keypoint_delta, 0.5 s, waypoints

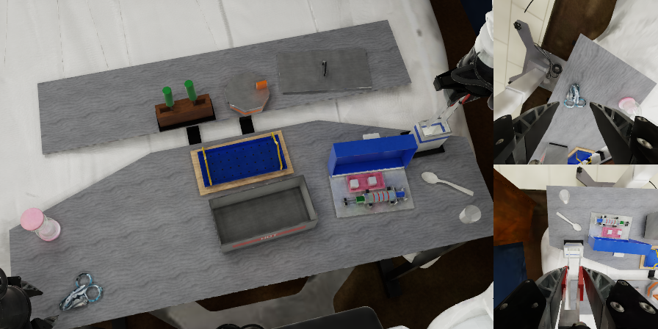R 385 800 441, 1 100 0, -98 1 -21, 27. L -359 920 88, 23 95 20, -65 -1 76, 52. Camera 1143, 0 93 36, 100 0 0

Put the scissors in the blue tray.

R500500500494501499503500501 L503514502497500502502499495
